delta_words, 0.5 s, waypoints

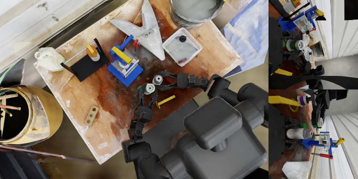R 118 1166 196, -98 21 4, 4 0 100, 50. L 78 1079 150, 24 21 95, 91 29 -30, 46. Camera 1210, 0 99 12, 100 0 0

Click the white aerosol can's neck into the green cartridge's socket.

R right 3 up 25 away 16 tipaway 4 cw 1 tipleft 1 close 42 L right 3 up 2 away 4 tipnear 2 ccw 1 tipright 2 close 45
